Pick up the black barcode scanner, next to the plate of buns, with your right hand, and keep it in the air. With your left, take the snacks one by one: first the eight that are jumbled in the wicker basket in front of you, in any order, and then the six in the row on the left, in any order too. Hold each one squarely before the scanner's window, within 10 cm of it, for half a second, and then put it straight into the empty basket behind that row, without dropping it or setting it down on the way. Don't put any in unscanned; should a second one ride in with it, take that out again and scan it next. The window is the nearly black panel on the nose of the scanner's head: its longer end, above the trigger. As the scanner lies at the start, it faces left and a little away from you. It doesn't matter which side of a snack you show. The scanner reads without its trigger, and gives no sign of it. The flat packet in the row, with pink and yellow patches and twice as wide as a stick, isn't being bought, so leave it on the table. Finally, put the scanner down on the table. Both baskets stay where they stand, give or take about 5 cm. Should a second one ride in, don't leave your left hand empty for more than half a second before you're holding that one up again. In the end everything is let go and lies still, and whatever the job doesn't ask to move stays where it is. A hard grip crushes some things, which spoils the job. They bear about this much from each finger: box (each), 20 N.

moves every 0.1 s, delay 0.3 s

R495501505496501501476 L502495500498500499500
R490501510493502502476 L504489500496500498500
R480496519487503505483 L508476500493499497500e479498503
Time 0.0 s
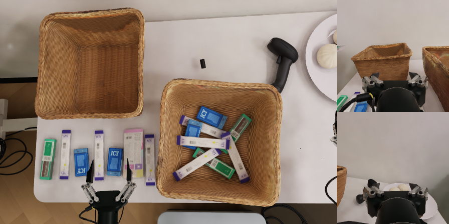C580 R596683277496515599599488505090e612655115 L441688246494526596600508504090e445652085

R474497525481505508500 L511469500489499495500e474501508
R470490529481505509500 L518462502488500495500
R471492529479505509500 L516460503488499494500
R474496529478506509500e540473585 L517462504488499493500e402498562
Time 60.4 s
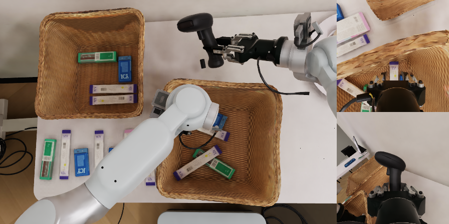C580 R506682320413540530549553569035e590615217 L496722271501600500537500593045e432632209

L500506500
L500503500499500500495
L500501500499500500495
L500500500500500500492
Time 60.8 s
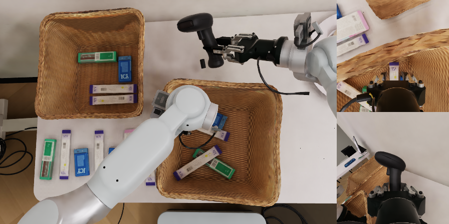C580 R506682320413540530549553569035e590615217 L495725271501600500537500593045e432632208

L500500501500500500492
L500500501500500500492
L500500500500500500492
L500500500500500500492
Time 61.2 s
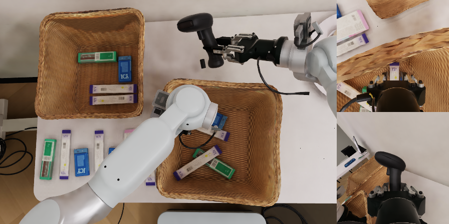C580 R506682320413540530549553569035e590615217 L495725271501600499537501593037e433633208

L500500500500500500492
L500500500500500500492
L500500500500500500495
L500495500500500500495
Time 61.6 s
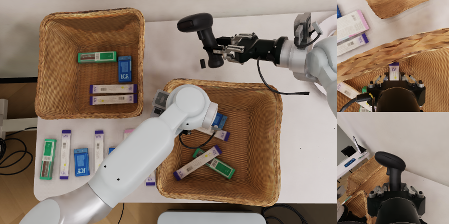C580 R506682320413540530549553569035e590615217 L495725271501600499537501593028e433633209

L500489500500500500506
L500471501
L500456502502500499500
L502441504505501495500
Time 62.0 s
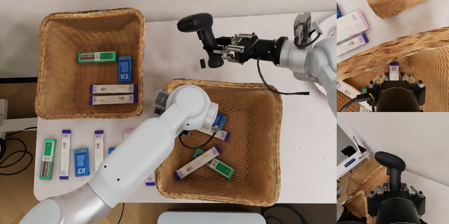C580 R506682320413540530549553569035e590615217 L496724271501600499537501593028e432632209

L502434502506501491500
L501430505509501488500
L500429507511502486500e465496483
L496434517512503483500e468502479
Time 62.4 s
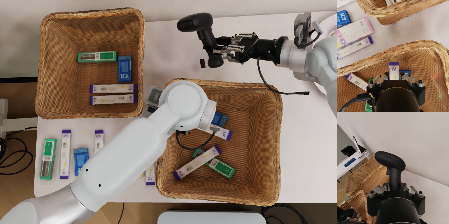C580 R506682320413540530549553569035e590615217 L495706271505600502537496593028e425627209

L493441524512503482500
L483452538513501482500
L479460547514501481500
L472474554512501482500e501523484
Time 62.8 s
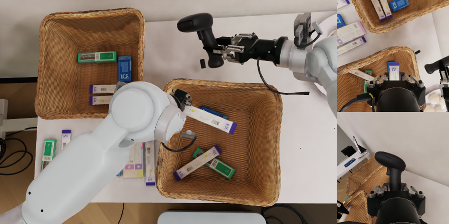C580 R506682320413540530549553569035e590615217 L495681275524596514538477590028e412624203

L470482558511501482500e515528492
L474490559509500482500
L471492561509499484500
L478495555507499488500e530504519
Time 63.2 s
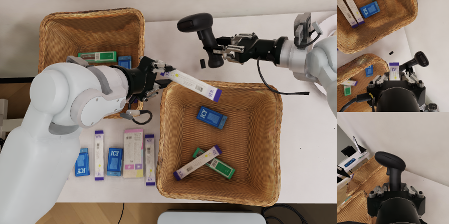C580 R506682320413540530549553569035e590615217 L487662296552579532531448579028e407628197

L484499548505499490500e537502523
L497501530502499492500
L497504518501498496500
L500500508
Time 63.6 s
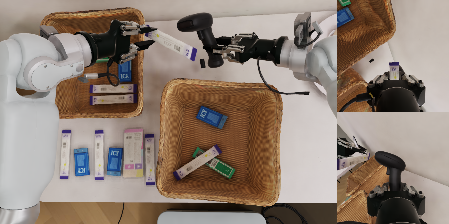C580 R506682320413540530549553569035e590615217 L478659319566563541521432571028e415631201

L500500502e509503503
L499499501e508503502
hold
hold
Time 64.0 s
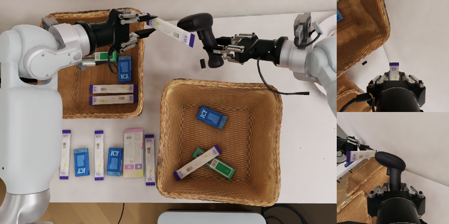C580 R506682320413540530549553569035e590615217 L477660326569558542516430570028e421631205

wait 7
L495499497499500501500
L489498493498499502500
L473500486495496505500
L461504478493494508500e488508487
